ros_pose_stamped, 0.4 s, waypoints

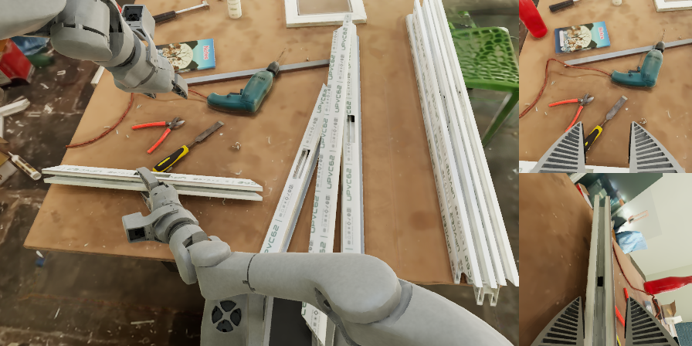R 549 389 51, 68 63 -38, 50 -1 87, 57. L 659 291 260, 47 2 -88, 3 -100 -1, 61. Camera 122 9 833, 51 10 -85, 10 -99 -6
right_pose: {position: {x: 0.5493, y: 0.3891, z: 0.0508}, orientation: {x: 0.459, y: 0.690, z: 0.544, w: 0.128}}
right_gripper: {position: 0.0569}
left_pose: {position: {x: 0.6593, y: 0.2911, z: 0.2598}, orientation: {x: -0.970, y: -0.015, z: -0.241, w: 0.009}}
left_gripper: {position: 0.0606}

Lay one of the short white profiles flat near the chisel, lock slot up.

right_pose: {position: {x: 0.5199, y: 0.3869, z: 0.0674}, orientation: {x: 0.461, y: 0.689, z: 0.543, w: 0.131}}
right_gripper: {position: 0.0589}
left_pose: {position: {x: 0.6591, y: 0.2909, z: 0.2597}, orientation: {x: -0.970, y: -0.015, z: -0.241, w: 0.008}}
left_gripper: {position: 0.0624}
